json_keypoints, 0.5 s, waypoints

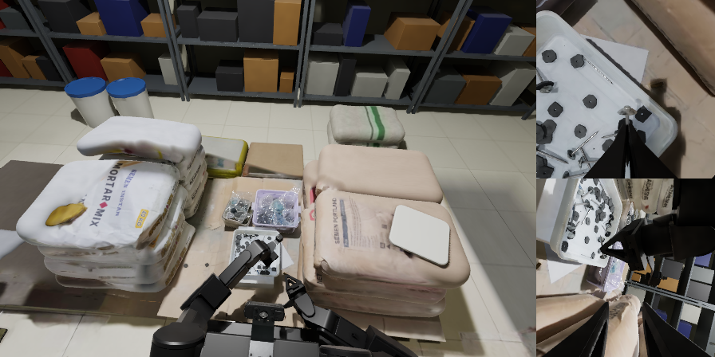R 334 -78 181, 83 47 -29, 18 28 94, 31. L 469 1 88, 28 -30 -91, -71 -70 2, 2. Camera -86 -7 1218, 68 4 -73, 9 -100 3
{"right": {"points": [234.3, -135.1, 216.6, 329.5, -85.3, 157.4, 338.4, -71.2, 205.2]}, "left": {"points": [436.1, 37.5, 197.4, 461.4, -6.9, 88.2, 477.2, 8.7, 87.8]}}

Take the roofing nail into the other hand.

{"right": {"points": [276.6, -116.8, 184.3, 372.3, -52.0, 143.5, 370.1, -37.9, 191.5]}, "left": {"points": [382.6, 82.5, 226.2, 399.3, 22.3, 123.2, 417.3, 31.1, 123.0]}}
